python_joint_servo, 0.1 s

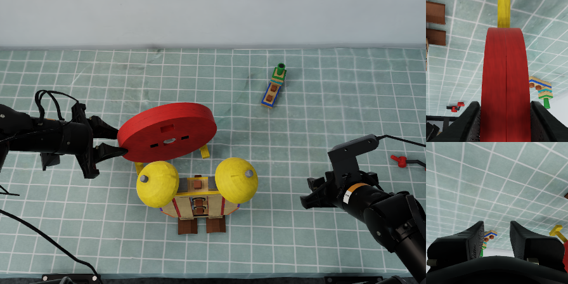R joints 21 55 -30 -2 37 4, 221 -214 143, 50 19 -84, -34 94 2, 32. L joints 7 80 -53 -49 65 -78, 281 188 184, 22 -65 -73, 95 30 3, 31. Camera -7 -3 852, 40 0 -92, 1 -100 0
right.servo_j([0.358, 0.957, -0.530, -0.027, 0.641, 0.062])
right.gripper.move(0.032)
left.servo_j([0.129, 1.403, -0.918, -0.863, 1.142, -1.366])
left.gripper.move(0.031)

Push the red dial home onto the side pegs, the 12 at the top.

right.servo_j([0.353, 0.941, -0.541, -0.017, 0.633, 0.034])
right.gripper.move(0.034)
left.servo_j([0.002, 1.438, -0.888, -0.909, 1.138, -1.287])
left.gripper.move(0.000)
